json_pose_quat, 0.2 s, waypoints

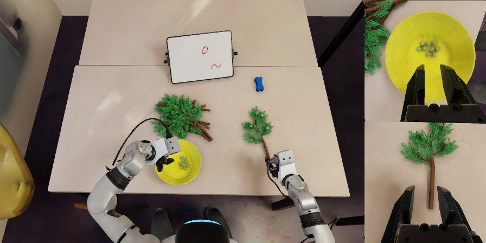R 330 -266 66, 78 24 -58, 28 -96 -2, 32. L 305 101 125, 16 -49 -86, -94 -34 2, 22. Camera 59 41 1008, 40 3 -92, 3 -100 -1
{"right": {"position": [0.330, -0.266, 0.066], "rotation": [0.072, -0.881, -0.123, -0.451], "gripper": 0.032}, "left": {"position": [0.305, 0.101, 0.125], "rotation": [0.160, 0.790, -0.551, 0.214], "gripper": 0.022}}

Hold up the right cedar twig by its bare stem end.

{"right": {"position": [0.329, -0.277, 0.062], "rotation": [0.065, -0.880, -0.120, -0.456], "gripper": 0.033}}
